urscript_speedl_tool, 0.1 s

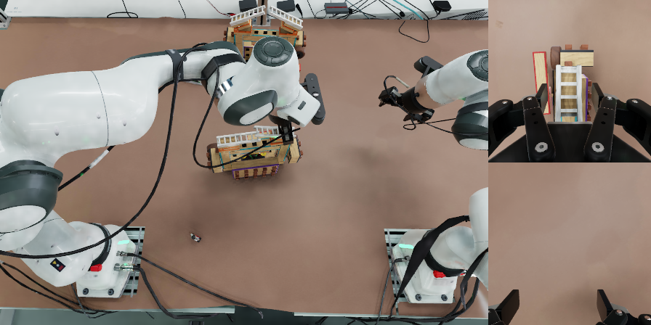R 473 843 463, -4 97 25, 85 17 -50, 88. L 113 764 360, 19 98 2, 13 0 -99, 55. Camera 1044, -1 95 33, 100 1 0

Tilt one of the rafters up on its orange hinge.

speedl(in_tool([0.000, 0.000, 0.000, 0.00, 0.00, 0.00]), a=5) # right
rq_move(0) # right
speedl(in_tool([-0.001, 0.001, 0.042, 0.00, 0.00, 0.00]), a=5) # left
rq_move(96) # left
